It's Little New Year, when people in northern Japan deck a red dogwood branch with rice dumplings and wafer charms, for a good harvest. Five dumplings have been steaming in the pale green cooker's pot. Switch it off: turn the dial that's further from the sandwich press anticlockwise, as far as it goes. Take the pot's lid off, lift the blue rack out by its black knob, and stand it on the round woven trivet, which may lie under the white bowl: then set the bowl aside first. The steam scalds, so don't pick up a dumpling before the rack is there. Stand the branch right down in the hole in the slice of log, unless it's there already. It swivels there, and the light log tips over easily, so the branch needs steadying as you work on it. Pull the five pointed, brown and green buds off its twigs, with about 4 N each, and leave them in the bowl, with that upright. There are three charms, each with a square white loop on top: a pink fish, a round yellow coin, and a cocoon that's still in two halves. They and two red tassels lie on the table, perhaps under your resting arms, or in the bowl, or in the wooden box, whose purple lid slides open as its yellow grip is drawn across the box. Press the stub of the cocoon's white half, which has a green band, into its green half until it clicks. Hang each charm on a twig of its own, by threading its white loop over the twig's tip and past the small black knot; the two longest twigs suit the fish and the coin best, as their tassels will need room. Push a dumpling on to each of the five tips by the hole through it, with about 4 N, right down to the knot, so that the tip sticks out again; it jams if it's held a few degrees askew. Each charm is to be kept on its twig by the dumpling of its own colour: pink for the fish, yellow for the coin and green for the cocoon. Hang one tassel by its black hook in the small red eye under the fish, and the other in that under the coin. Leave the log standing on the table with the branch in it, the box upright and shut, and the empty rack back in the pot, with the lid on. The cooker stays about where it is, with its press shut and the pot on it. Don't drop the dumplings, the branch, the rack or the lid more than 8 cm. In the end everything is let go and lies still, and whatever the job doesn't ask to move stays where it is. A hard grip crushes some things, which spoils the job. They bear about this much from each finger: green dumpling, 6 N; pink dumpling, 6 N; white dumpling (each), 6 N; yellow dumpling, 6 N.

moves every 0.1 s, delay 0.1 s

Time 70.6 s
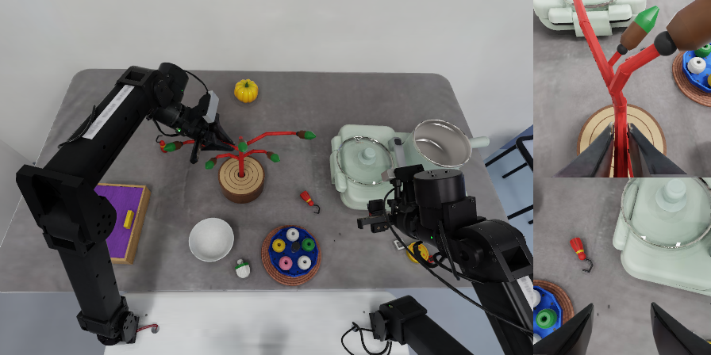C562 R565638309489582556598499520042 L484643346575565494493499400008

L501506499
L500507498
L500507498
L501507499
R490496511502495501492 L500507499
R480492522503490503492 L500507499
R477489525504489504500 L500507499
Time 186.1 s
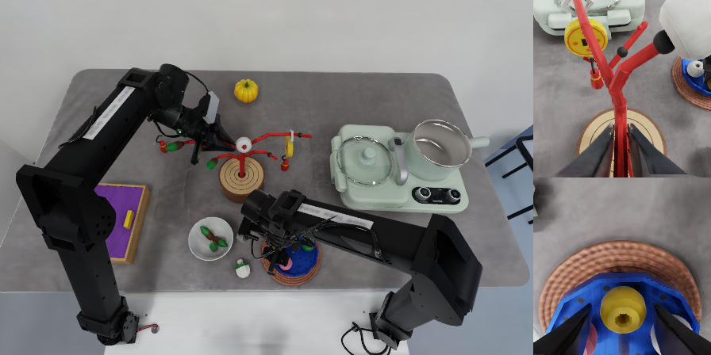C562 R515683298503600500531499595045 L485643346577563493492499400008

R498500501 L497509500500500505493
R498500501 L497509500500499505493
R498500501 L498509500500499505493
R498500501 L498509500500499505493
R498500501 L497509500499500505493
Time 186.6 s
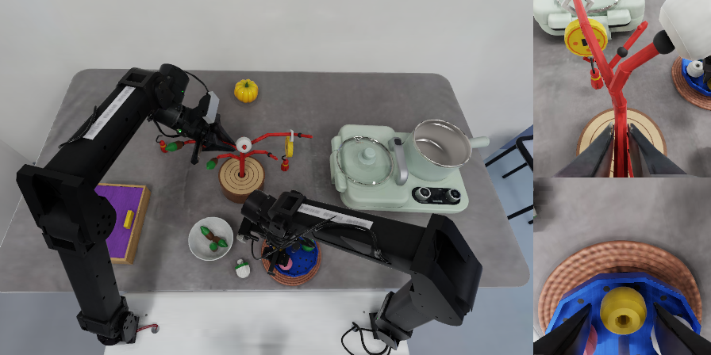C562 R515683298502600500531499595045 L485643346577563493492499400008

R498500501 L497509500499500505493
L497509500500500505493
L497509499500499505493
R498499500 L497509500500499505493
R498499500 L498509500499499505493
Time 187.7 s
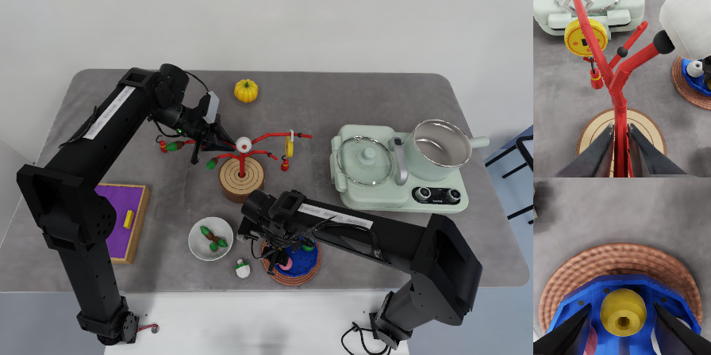C562 R514683298502600500531499595044 L485643346577563493492499400008

R500500500500500500495 L498509500500500505493
R500500500500500500495 L497509499500499505493
R500500500500500500495 L497509500500499505493
R500500500500500500495 L498509500500500505493
R500500500500500500495 L498509500500500505493
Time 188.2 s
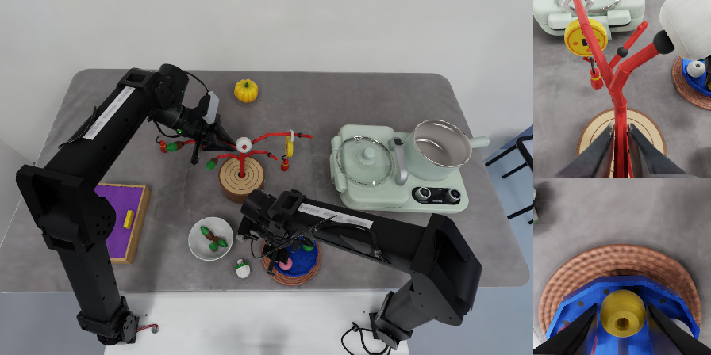C562 R514683298501600500530499595035 L485643346577563493492499400008

R500500500500500500495 L497509500499500505493
R500500500500500500495 L497509500499500505493
R500500500500500500495 L498509500500499505493
R500500500500500500495 L498509500500499505493
R500501500500500500508 L497509500500500505493
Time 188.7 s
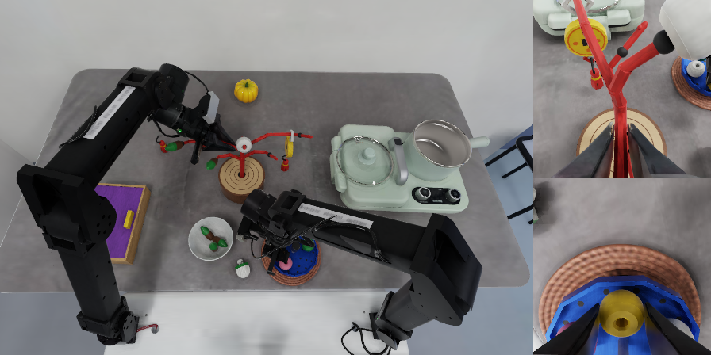C562 R514683298501600500530499595033 L485643346577563493492499400008

L497510499499500505493
L497509500499500505493
L498509500499500505493
L498510500499499505493
L497510500500499505493
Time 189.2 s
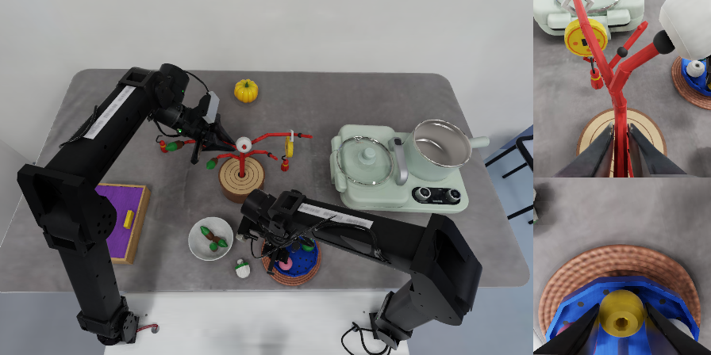C562 R514683298501600500530499595033 L485643346577564493491499400008

L497510500500499505493
L497509500500500505493
L498509500499500505493
R500485500 L498509500499499505493
R500469500 L497509500500499505493
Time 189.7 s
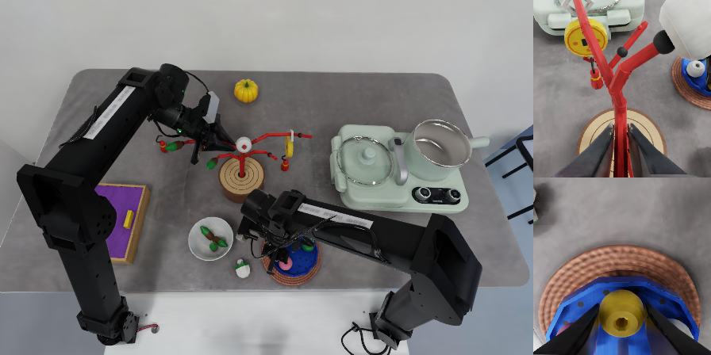C562 R514682298501600500530499595033 L485643346577563493492499400008

R504460504500501502500 L497509500500499505493
R509460508499503503500 L497509500499500505493
R514464517500506508500 L498509500499500505493
R517466523501509513500 L498509500500500505493
R516468525502510517500 L497509500500499505493
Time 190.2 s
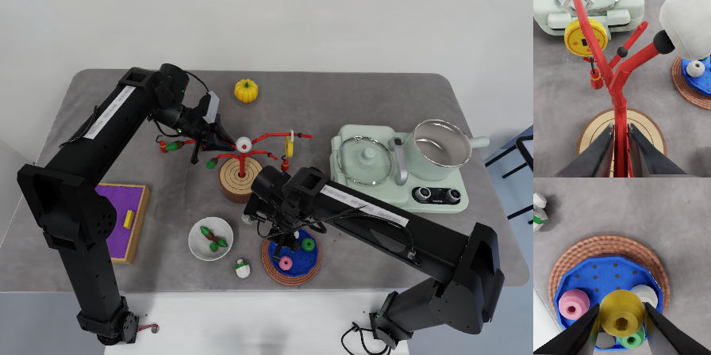C562 R517666304493600501537502593033 L485643346577563493492499400008

R513470523503509518500 L497509500500499505493
R510472522505508518500 L497509499500499505493
R509473521506508518500 L497509500500500505493
R509473521508508518500 L498509500499500505493
R509473522509508518500 L497509500499500505493
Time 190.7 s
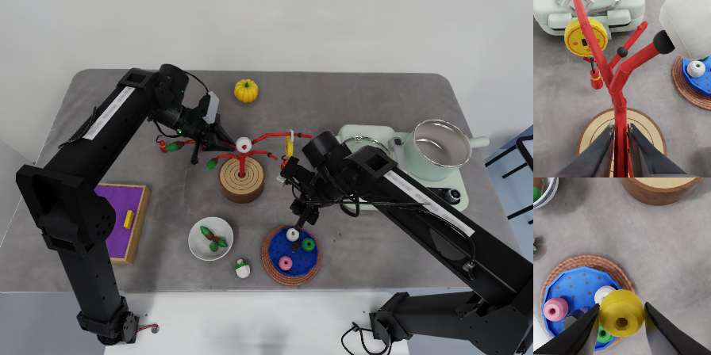C562 R524653315467594511550508586033 L485643346577563493492499400008

R509472523511507517500 L497509500500499505493
R509472523512507517500 L498509500500499505493
R509470524514506516500 L497509500500499505493
R510468526515506516500 L497509500499500505493
R511465528516506515500 L497509500499500505493
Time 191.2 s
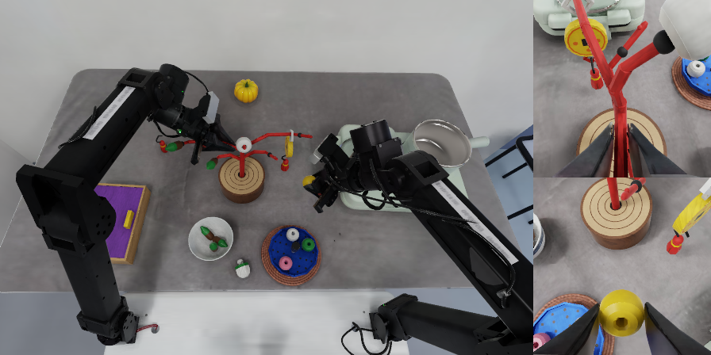C562 R530642326447579531560508580033 L485643346577563493492499400008

R512463529517505514500 L498509500500500505493
R511465529517505511500 L497509500500499505493
R510468528517504510500 L497509500500499505493
R503480521511502506500 L497509500499499505493
R498489514506501503500 L498509500499500505493
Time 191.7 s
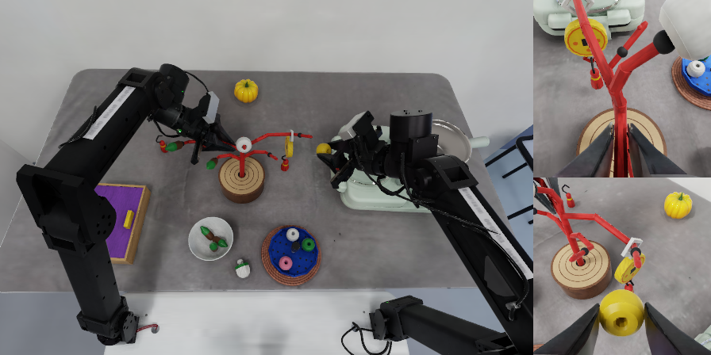C562 R536629338439559553566501575033 L485643346577563493492499400008

R495495509 L498509500500500505493
R495495508 L497509500500500505493
R496495508 L497509500500499505493
R496495509 L497509500500499505493
R497495508 L498509500500499505493
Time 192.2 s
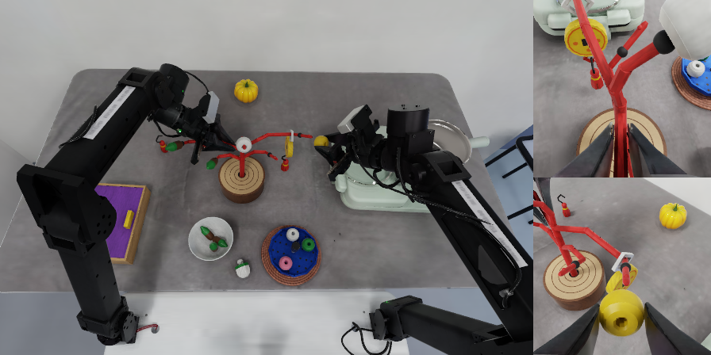C562 R535629342438557554566500576033 L485643346577563493492499400008

R498494505 L498509500500500505493
R499494503 L497509500499500505493
R499494502 L497509500499500505493
R499494502 L497509500500499505493
R499494502 L497509500500499505493
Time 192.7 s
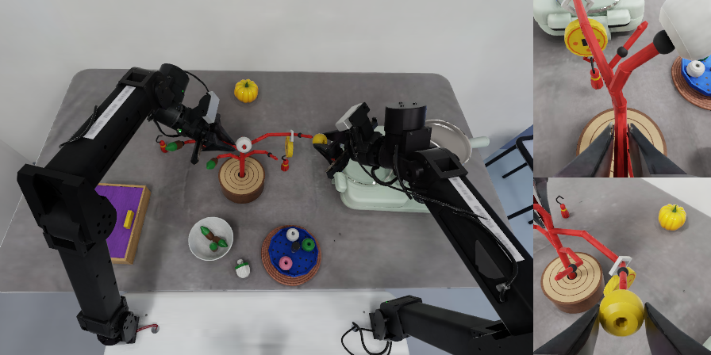C562 R534630344438557554566500575033 L485643346577563493492499400008

R499494502 L497509500500499505493
R500494502 L497509500500500505493
R500495502 L497509500499500505493
R500496501 L498509500499499505493
R500496501 L498509500500499505493
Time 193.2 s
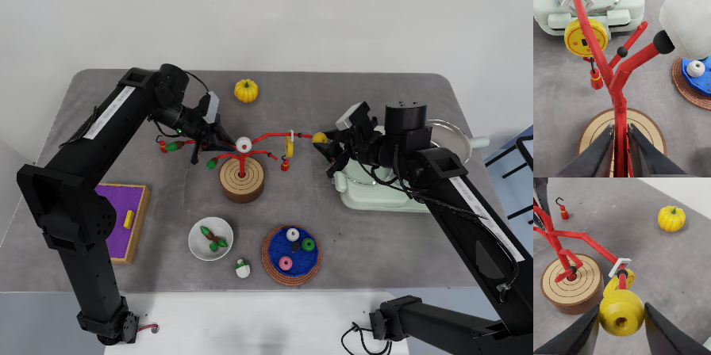C562 R534629344438557554566500575033 L485643346577563493492499400008

R500497501 L497509500500500505493
R500497501 L497509500499500505493
R500497501 L498509500499499505493
R500497501 L498509499500499505493
R500497501 L497509500500499505493
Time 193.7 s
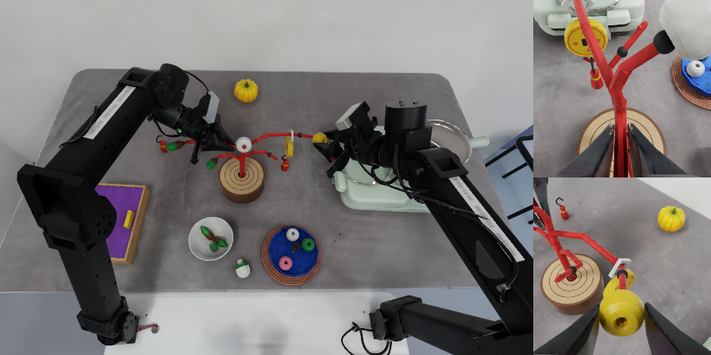C562 R534629344438557554566500575033 L485643346577563493492499400008

R500497501 L497509500500500505493
R500497501 L498509500500500505493
R500497500 L498509500499500505493
R500497500 L497509500499500505493
R500497500 L497509500500499505493
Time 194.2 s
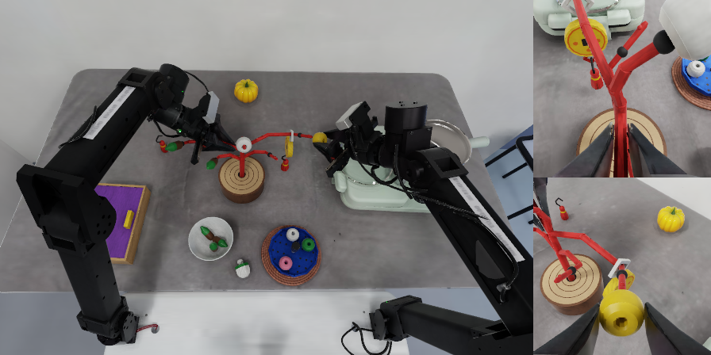C562 R534629344438557554566500575033 L485643346577563493492499400008

R500497500 L497509500500499505493
R500497500 L497509500500499505493
R500498500 L498509500499500505493
L497509500499500505493
L497509500500500505493
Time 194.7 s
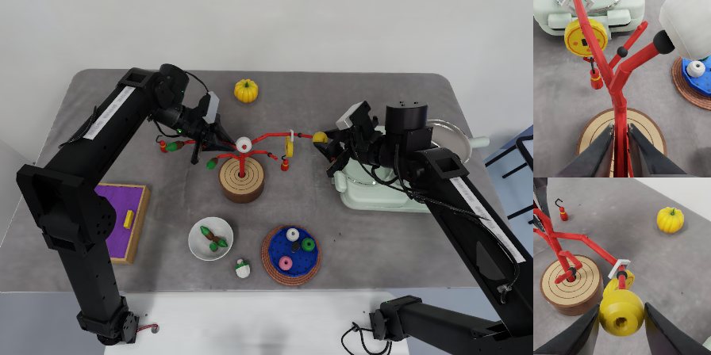C562 R534628344438556555566500575033 L485643346577563493492499400008

L497509500500499505493
L498509500500499505493
L498509500499499505493
L497509500499500505493
L497509500500500505493
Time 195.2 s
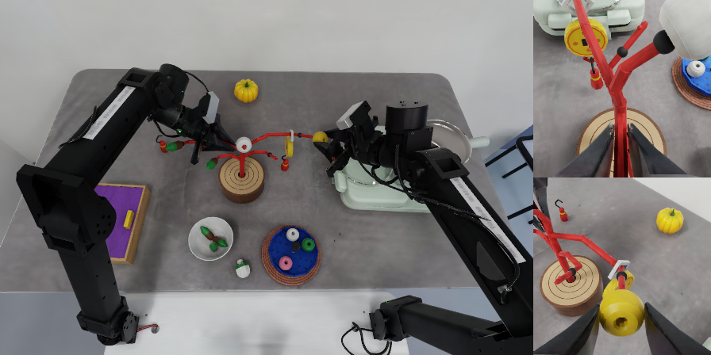C562 R534628344438556555566499575033 L485643346577563493492499400008

L497509500500500505493
R496503504 L497509500500499505493
R493506507 L497509500500499505493
R492508509 L497509500500499505493
R492508508 L497509500499500505493
